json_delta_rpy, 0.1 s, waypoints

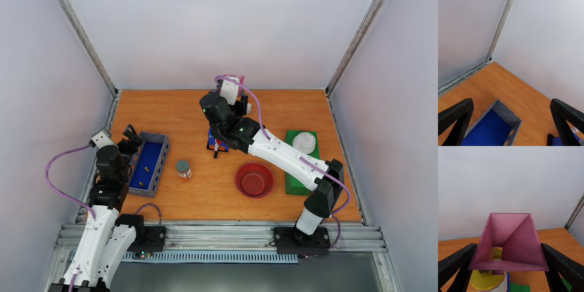R 382 -36 385, 97 -16 -21, -16 -99 0, 72. L 281 340 286, 95 26 -20, 32 -83 46, 92. Camera -160 -12 966, 51 2 -86, 1 -100 -1

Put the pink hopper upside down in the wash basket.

{"right": {"position": {"x": -31.9, "y": -3.6, "z": 6.6}, "rotation": {"roll": 7.0, "pitch": 0.4, "yaw": 2.5}, "grip": 0.71}, "left": {"position": {"x": -6.8, "y": -48.7, "z": 7.0}, "rotation": {"roll": -11.9, "pitch": -2.7, "yaw": -8.4}, "grip": 0.86}}
